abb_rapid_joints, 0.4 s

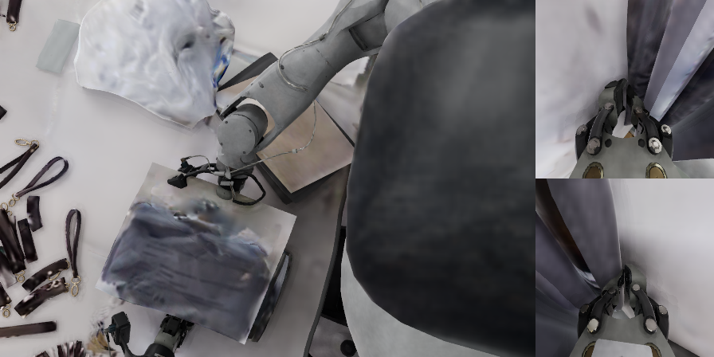R joints -41 -50 11 -88 29 17 30, 347 -9 8, 7 72 -69, -7 -69 -72, 0. L joints 45 -44 -23 -68 -22 -14 -58, 366 182 8, -6 -74 -67, -6 -67 74, 0. Camera 217 62 944, 6 -21 -98, -96 -27 0
T_ROB_R: MoveAbsJ [-41.0,-50.0,10.6,-88.2,29.3,17.0,30.2], vmax, fine, tool0;
T_ROB_R: g_MoveTo 0.0;
T_ROB_L: MoveAbsJ [44.6,-43.7,-22.6,-68.1,-22.1,-13.7,-57.8], vmax, fine, tool0;
T_ROB_L: g_MoveTo 0.0;

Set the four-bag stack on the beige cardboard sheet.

T_ROB_R: MoveAbsJ [-41.0,-50.4,10.8,-88.9,29.4,17.5,29.9], vmax, fine, tool0;
T_ROB_L: MoveAbsJ [44.6,-43.9,-22.6,-69.1,-22.0,-12.8,-57.4], vmax, fine, tool0;
